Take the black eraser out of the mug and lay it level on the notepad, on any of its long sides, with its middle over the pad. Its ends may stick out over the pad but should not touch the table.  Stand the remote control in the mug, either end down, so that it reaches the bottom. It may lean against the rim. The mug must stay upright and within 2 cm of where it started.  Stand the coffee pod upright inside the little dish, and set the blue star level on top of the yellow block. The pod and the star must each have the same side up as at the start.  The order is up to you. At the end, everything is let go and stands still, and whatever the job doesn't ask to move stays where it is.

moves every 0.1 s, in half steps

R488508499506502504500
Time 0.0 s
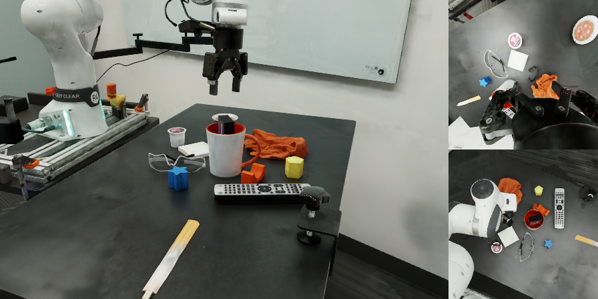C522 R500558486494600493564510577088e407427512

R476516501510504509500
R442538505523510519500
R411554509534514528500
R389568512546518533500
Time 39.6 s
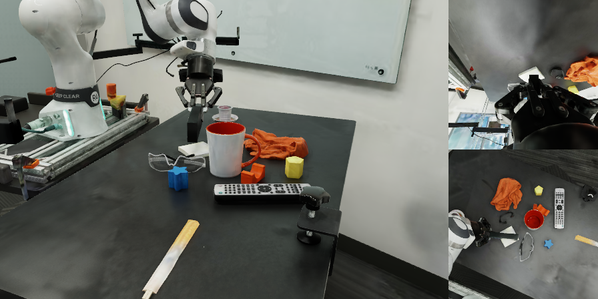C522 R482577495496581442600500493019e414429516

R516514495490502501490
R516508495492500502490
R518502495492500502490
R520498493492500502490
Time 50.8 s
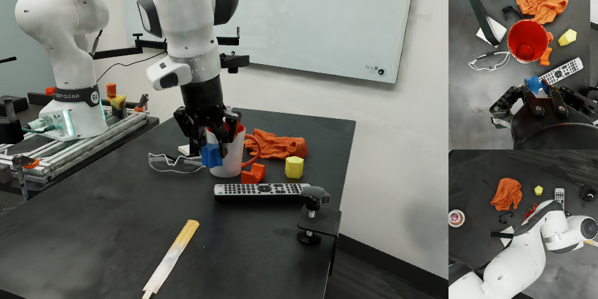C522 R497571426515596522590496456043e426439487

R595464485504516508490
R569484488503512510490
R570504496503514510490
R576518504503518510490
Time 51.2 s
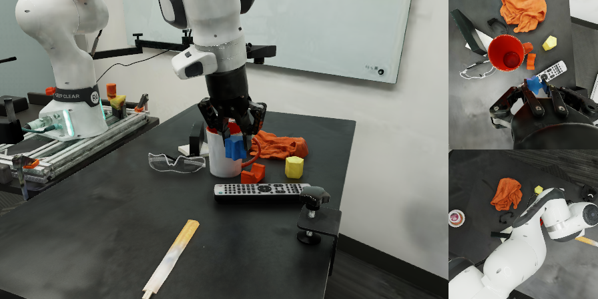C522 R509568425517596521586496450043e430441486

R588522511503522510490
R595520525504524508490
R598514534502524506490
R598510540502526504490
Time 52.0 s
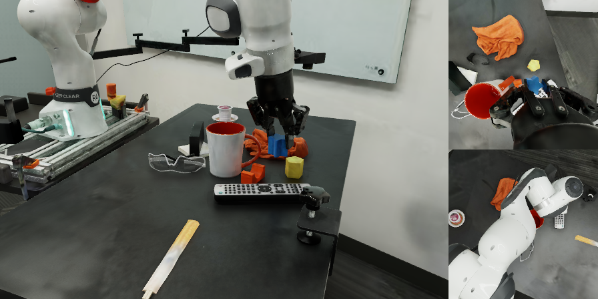C522 R533571439518596519575499434043e440447489

R556498535500516502490
R548502531500516502490
R546502531500514502490
R544504531500512502490
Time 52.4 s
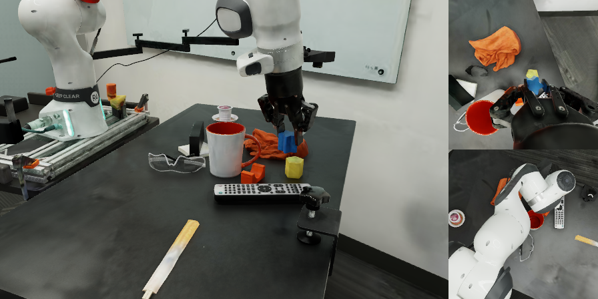C522 R538571444519596518571499430043e442448491

R535510522502510502490e527516518
R525516511502508504490e527518512
R518520501500506504490
R514522495498504504490
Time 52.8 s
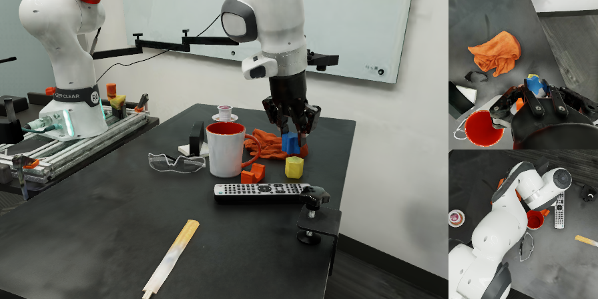C522 R540574446519596519570500429043e444449492

R514516495
R514514497
R514512499
R514512499
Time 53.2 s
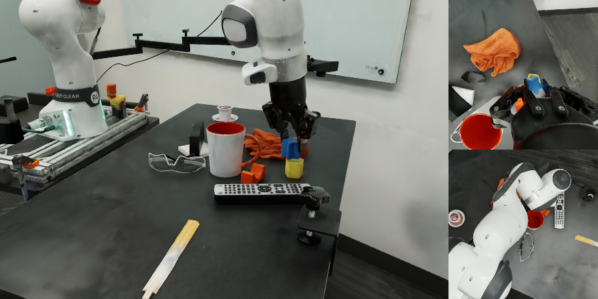C522 R540576446519597518570500428043e445450491

R514508499
R514504499
R514500499
R514498499
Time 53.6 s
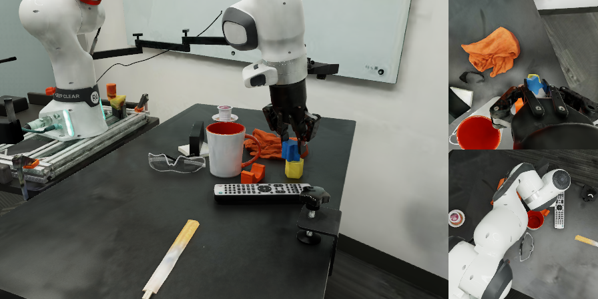C522 R541577446519597518569500428043e446451491

R512498501
R508498500
hold
hold
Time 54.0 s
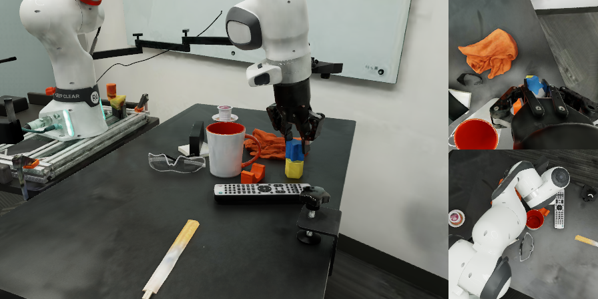C522 R543577446519597517569499428043e447451492

R494500502
R494500502
R496498502
hold
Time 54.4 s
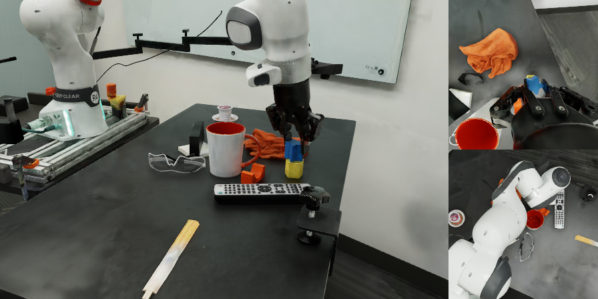C522 R542577446518597517569500427043e447452492

hold
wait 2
R498502502
R498504502
R498504502502500500534
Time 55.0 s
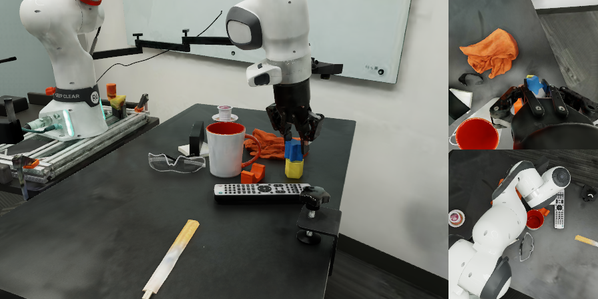C522 R542577446518597517569500427043e447452492

R498504502502500500534
R500504500500500500534
R500504500500500498526
R500504498500502498518
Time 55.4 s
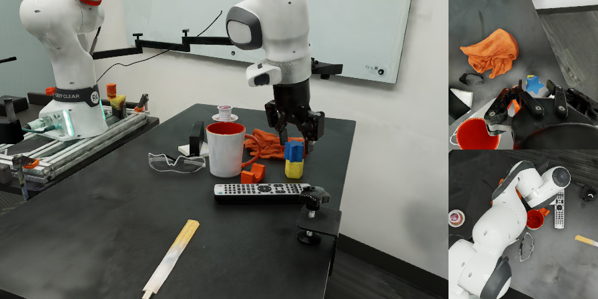C522 R542577446518597518569501427071e447452492

R500504498500500498509
hold
hold
hold
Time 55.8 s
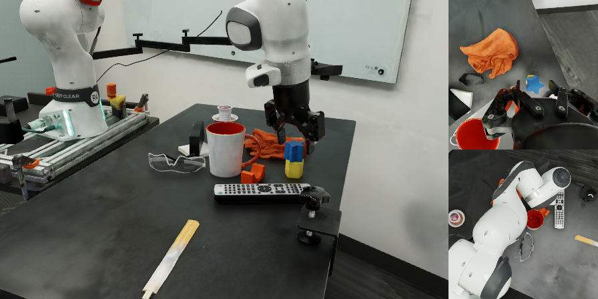C522 R542578446518597518568501427076e447452492

hold
hold
hold
hold
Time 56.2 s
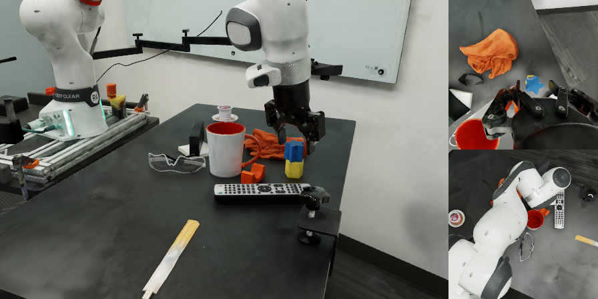C522 R542578446518597518568501427076e447452491

R500500500
R498498502
R498478504500502500500
R498456508
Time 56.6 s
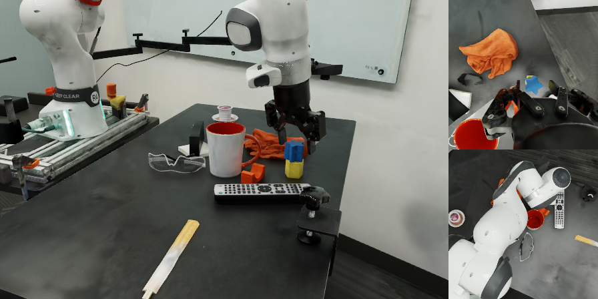C522 R543578446519597518569500427076e447451491

R476436471504516496500
R452422435506528494500
R422448395510538493500
R399480372512544493500
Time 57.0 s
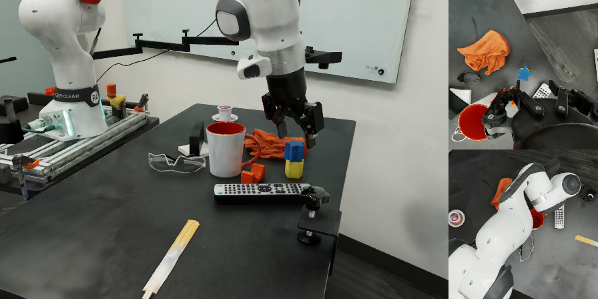C522 R539570434526595516559498419076e443449489

R381514375513546491500
R374534385511546489500
R366542418509552484500
R363544446509558482500
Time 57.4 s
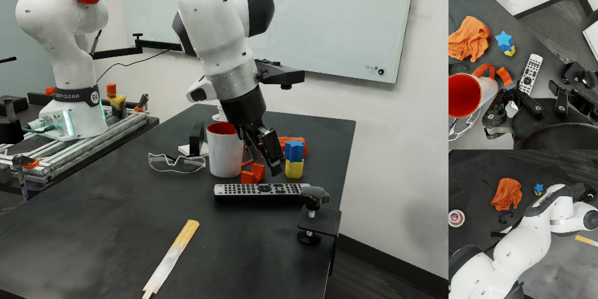C522 R520576414537592513535499406076e437448482

R370536493507556482500
R378522529505554482500
R405502551503542486500
R426488560503530490500
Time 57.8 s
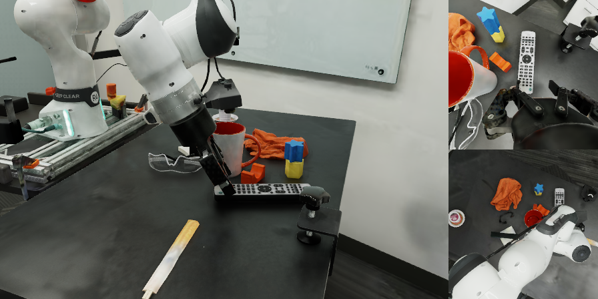C522 R503584413547588504508500400076e432445480

R455478548500516494500
R476474531500508496500
R489474517
R495478510
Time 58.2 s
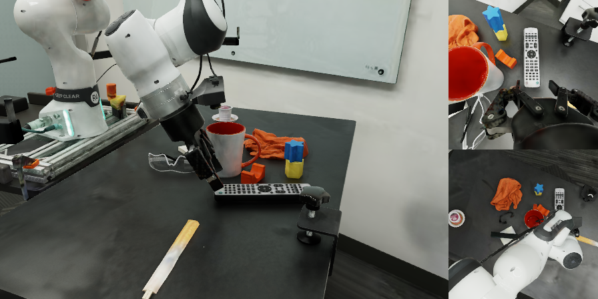C522 R499584417549587502503500400076e429442483

R496480508
R498482508
R498484506
R498488506
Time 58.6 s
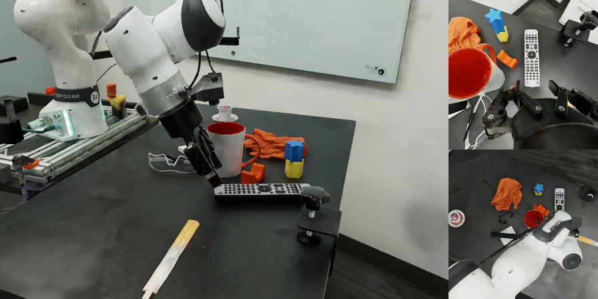C522 R499582418549587501502500400076e428441483

R498494504
hold
hold
hold
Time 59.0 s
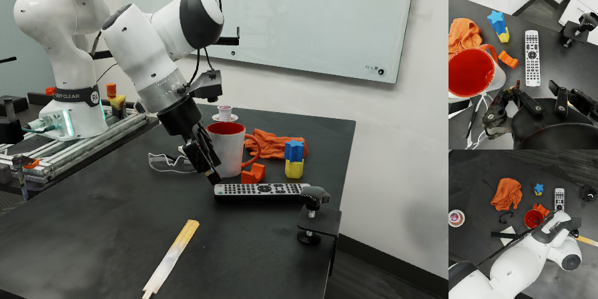C522 R498581418550587501502500400076e427441484

hold
R502502498
R502502498
R502502498
R502502498
R502502498
R502502498
R502502498
R502502498
R502502498
R502502498
R502502498
R502502498
R514516495
R527530490
R531546490
R531560490
R518558493
